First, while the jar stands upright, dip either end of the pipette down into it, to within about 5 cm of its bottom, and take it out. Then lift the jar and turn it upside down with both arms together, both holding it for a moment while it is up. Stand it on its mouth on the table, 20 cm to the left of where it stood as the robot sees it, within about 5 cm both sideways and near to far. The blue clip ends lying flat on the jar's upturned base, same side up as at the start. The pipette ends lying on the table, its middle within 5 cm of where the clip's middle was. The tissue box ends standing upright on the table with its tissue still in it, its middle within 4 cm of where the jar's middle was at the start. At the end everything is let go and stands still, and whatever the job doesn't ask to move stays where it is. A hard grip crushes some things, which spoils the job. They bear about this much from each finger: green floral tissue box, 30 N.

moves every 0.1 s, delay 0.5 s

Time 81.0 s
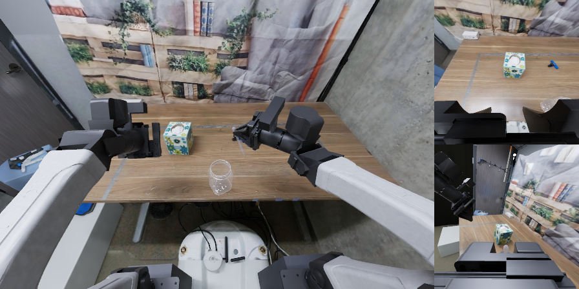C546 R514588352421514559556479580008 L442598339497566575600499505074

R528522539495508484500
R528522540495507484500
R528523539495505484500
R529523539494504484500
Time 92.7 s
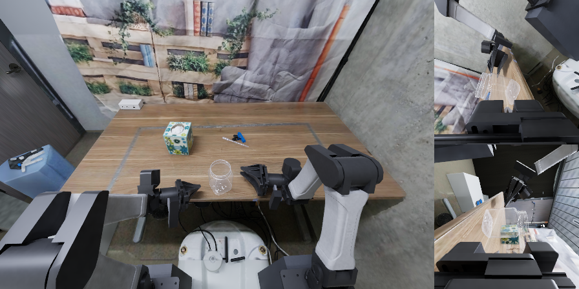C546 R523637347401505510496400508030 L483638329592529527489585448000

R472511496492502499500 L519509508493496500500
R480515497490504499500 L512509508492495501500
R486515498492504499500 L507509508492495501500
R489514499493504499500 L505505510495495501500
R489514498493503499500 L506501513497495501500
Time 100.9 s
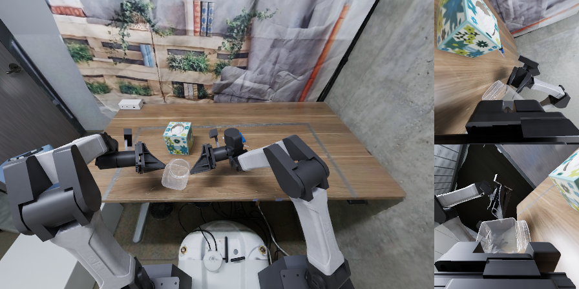C546 R471627335404504472487580558032 L451618338587534537540409489000

R484499529481514496500 L496527488465493494500
R485500530486514497500 L497527487468494495500
R486503530483515497500 L498526488466493494500
R486504531481515496500 L499525488464492492500
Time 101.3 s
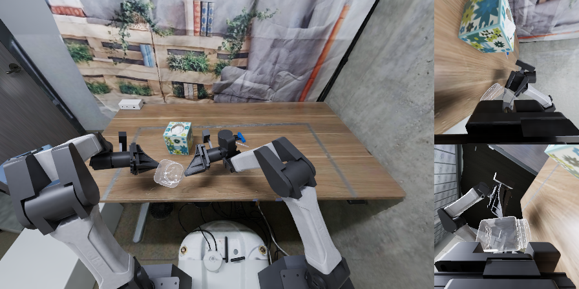C546 R467627332406502467489592537032 L446618338585536538534407512000

R488505533477516494500 L500526489461490491500
R490506533475516493500 L501526489460489490500
R492506534479516495500 L503527489462490491500
R494506534482516496500 L503529488465492491500
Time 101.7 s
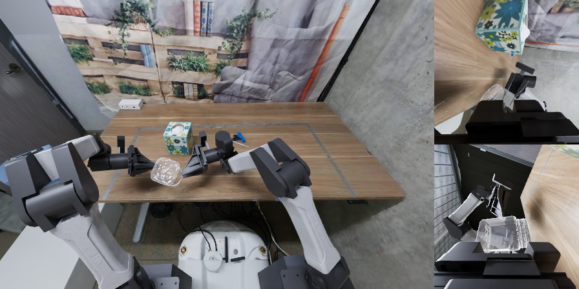C546 R465626331406501465493597522032 L445620339584539537529409528000

R494505534488516497500 L504530486470494493500
R494503534493516498500 L504531485475497495500
R494503534497516500500 L504530484478498496500
R494503534498516500500 L504530484480499497500
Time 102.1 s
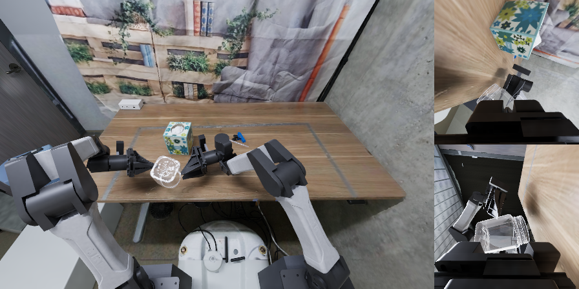C546 R465627331406501465500600501032 L444619339584540537519415548000

R494503534498516500500 L504530484481500497500
R494504534499516500500 L504530484481500498500
R494502533500515500500 L504527485484501499500
R492499529501515501500 L505518489488501500500
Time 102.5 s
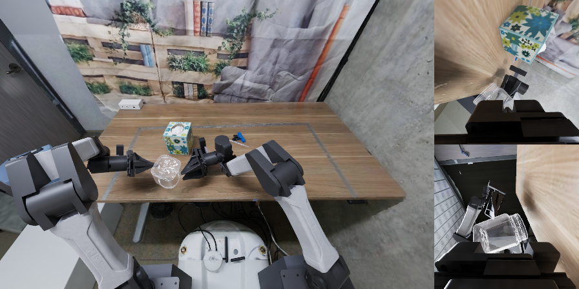C546 R465627331406501465504600492031 L444619340583540538514418556000

R492498520501512501500 L503507495495501500500
R493500511500508500500 L501502498
R494500506500505500500
R494500504501504500500
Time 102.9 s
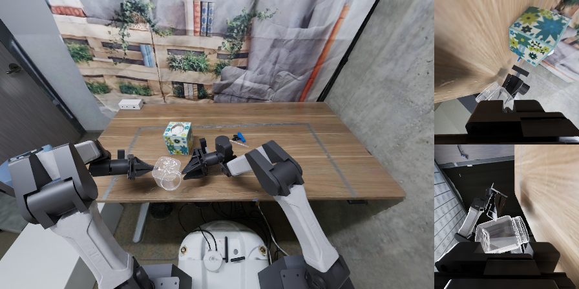C546 R465629335405501469504599490031 L444625337584542534511425566000

R495500502
R495499501
R496499499
R497499498
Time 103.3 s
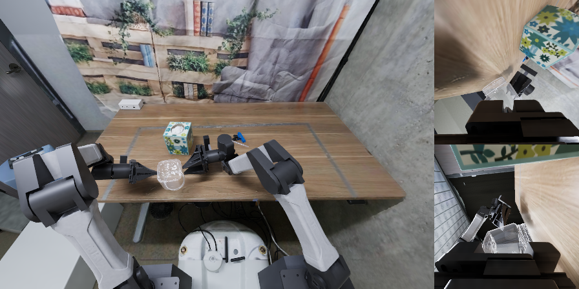C546 R465628339403501477503599490031 L444627336584544532511429569000

R497499496
R497499496
R497499496
R497499495
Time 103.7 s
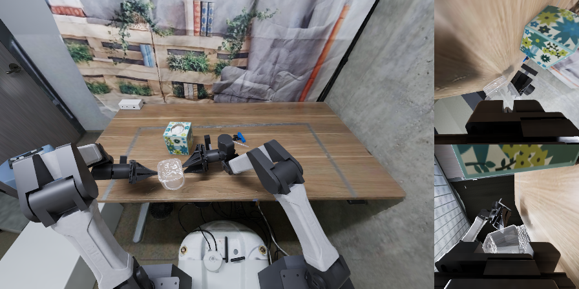C546 R464629341402501480503599489031 L444627336584544531511429569000

R498499495
R498499495
R498504495 L502505500
R498510494 L502511500
R498514493 L502515499
R498515493 L502516499
R498511493 L502512499
R498508493 L502509499
R497508497 L501509504
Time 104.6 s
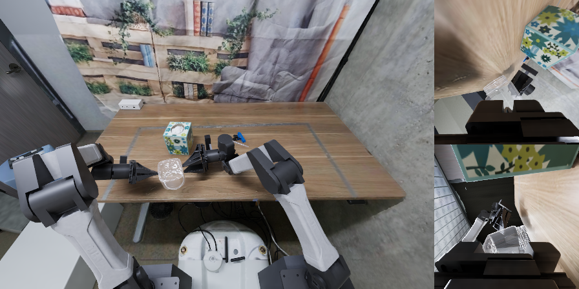C546 R464629341402501481503599489031 L444628336584544531512429569000

R496509501 L500510508
R496511503500497500500 L500512512
R496512503500496500500 L499512515
R498510498499496499500 L500508512501502502500
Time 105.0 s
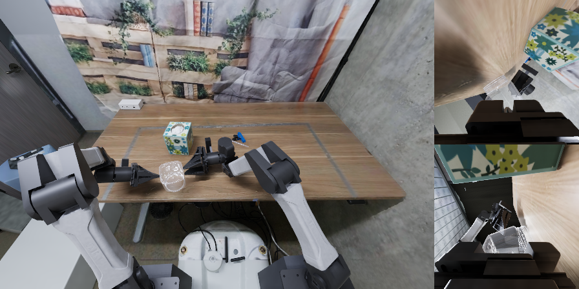C546 R464633341402501481503599490031 L444631335584544531511430570000

R499508493499495499500 L501504509502502503500
R505507491499495499500 L496503505502502503500
R510507492499495499500 L490502503502502502500
R515507493499495499500 L484502501503502503500
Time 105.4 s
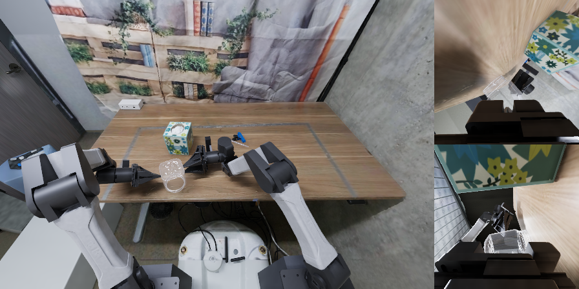C546 R463634345401500483501600492031 L443634337585543532508430571000

R520507493498495499500 L479501500505502504500
R531504496498495499500 L469496499507501505500
R541502498498495498500 L459491498508500505500
R539487501504494498500 L463489504512503511514
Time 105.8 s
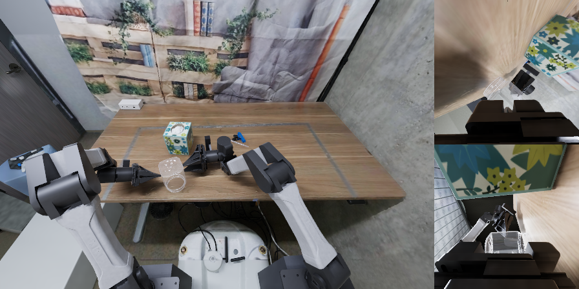C546 R462635346401500483501600492031 L443634338585543530508432573000

R533468505513494499500 L472488510515507517507
R524459501518493502500 L482490511513508516505
R518447501528493505500 L490488512512509517500
R516445505531494505500 L494487515513511519509
